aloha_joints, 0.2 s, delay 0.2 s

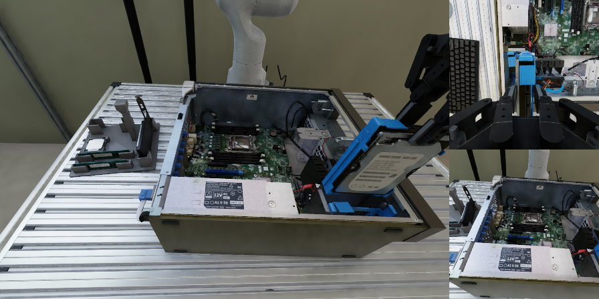R joints 25 8 20 -107 -3 114 62, 422 411 315, -1 -2 -100, -87 -49 2, 24. Camera 709 295 453, -62 -32 -72, -50 86 5
[0.441, 0.134, 0.350, -1.871, -0.056, 1.982, 1.083, 0.28]

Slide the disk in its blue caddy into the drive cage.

[0.438, 0.134, 0.353, -1.866, -0.046, 1.990, 1.075, 0.00]
